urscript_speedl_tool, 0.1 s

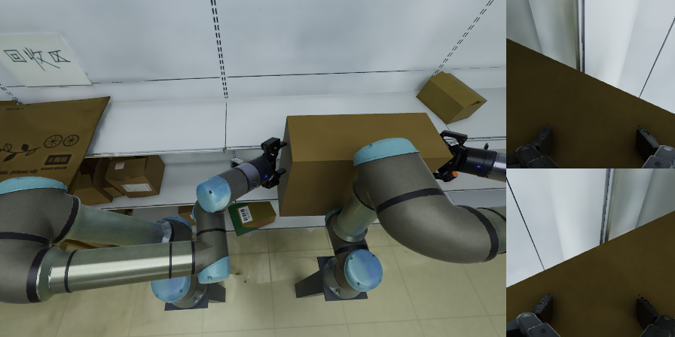R 526 584 432, -73 39 57, 2 84 -55, 88. L 96 584 413, 64 40 65, -3 -84 54, 88. Camera 1757, -1 85 53, 100 1 0

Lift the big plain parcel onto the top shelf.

speedl(in_tool([-0.031, -0.048, -0.015, -0.01, -0.03, -0.02]), a=5) # right
rq_move(0) # right
speedl(in_tool([-0.011, 0.049, -0.032, 0.00, 0.00, 0.00]), a=5) # left
rq_move(0) # left
